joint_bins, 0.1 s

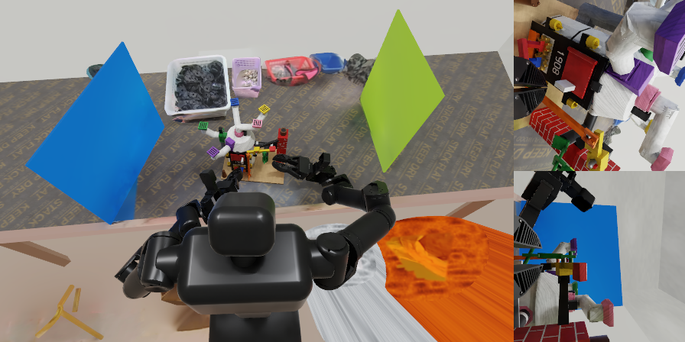R joints 116 -128 -70 -82 -95 -57 61, 441 -117 177, 12 94 32, 99 -13 -1, 17. L joints 2 35 -28 -141 67 24 43, 423 35 129, 84 -42 -33, -25 -85 47, 0. Camera -167 -34 1178, 49 0 -87, -3 -100 -1

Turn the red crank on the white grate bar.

128 128 128 128 128 128 128 48 128 129 120 127 112 131 132 46
